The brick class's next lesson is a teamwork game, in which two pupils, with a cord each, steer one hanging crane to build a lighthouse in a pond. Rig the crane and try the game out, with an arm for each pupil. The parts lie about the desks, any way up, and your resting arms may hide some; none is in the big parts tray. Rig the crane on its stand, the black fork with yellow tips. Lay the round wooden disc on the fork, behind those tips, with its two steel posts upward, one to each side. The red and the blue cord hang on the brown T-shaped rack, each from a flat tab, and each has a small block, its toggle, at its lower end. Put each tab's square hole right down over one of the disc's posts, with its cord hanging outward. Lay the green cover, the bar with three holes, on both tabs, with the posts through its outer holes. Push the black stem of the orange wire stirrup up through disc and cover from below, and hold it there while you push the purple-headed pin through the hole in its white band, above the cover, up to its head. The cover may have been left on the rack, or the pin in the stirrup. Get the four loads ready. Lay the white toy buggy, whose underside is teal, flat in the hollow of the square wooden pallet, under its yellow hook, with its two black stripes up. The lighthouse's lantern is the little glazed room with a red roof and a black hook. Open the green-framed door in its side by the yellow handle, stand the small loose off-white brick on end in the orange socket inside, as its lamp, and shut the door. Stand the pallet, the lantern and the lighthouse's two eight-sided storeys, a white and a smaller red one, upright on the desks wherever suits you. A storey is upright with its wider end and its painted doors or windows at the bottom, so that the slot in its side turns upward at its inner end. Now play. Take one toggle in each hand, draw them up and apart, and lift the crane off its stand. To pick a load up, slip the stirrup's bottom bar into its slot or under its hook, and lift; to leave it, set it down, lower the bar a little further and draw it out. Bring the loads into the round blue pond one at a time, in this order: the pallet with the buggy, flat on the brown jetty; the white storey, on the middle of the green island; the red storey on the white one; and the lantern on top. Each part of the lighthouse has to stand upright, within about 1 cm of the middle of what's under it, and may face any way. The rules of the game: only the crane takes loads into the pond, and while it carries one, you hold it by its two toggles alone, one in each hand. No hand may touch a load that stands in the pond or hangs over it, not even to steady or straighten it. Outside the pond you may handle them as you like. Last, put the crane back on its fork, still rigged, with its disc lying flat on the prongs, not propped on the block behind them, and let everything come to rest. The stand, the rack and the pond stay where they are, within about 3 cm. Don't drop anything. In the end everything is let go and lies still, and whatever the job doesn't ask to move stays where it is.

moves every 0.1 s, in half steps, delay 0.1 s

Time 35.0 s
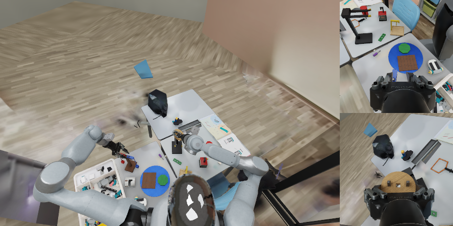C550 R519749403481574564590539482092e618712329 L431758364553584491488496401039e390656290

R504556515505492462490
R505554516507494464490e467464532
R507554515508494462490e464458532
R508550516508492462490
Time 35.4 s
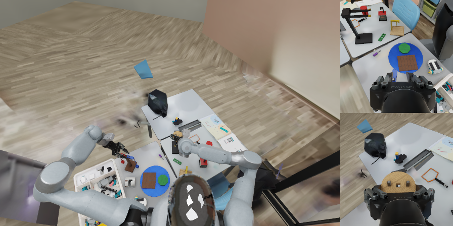C550 R520760406498573568598514489092e612709334 L431758364553584491488496401039e390656290

R505532509504496479490
R505528506501498486490
R505530506503498485490e480470516
R503534503503496485490e478464518
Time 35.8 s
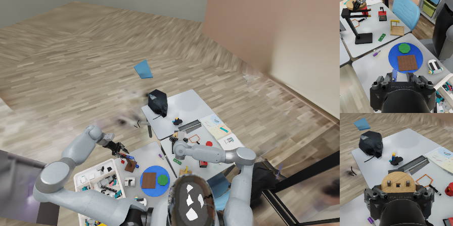C550 R521767407505572569600502491092e607705338 L431758364553584491488496401039e390656290

R504516505502498490490
R503514503
R498514501e494480505
R499518498e495474507
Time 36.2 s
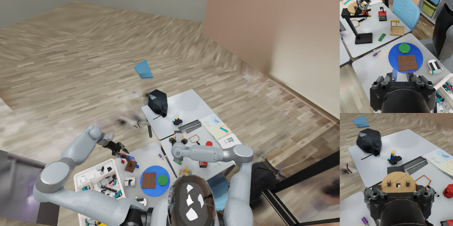C550 R521770407506571570600500491092e605702339 L431758364553584491488496401039e390656290

R500512500
R500512500
R500512500
R500512497e497476503
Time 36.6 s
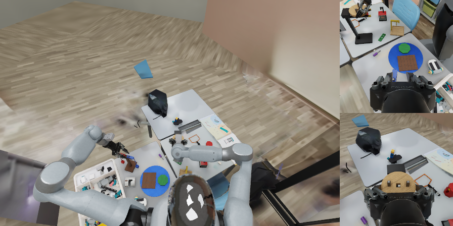C550 R521772408506571570600500492092e604699340 L431758364553584491488496401039e390656290

R500514497e494470505
R501504502
hold
hold
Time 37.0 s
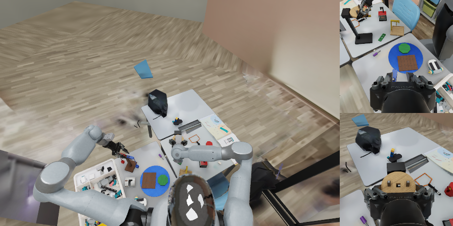C550 R521774408506571570600499492092e603696341 L431758364553584491488496401039e390656290

hold
hold
R500500500500498500514
R500500500500498500510
R502500499500500500508
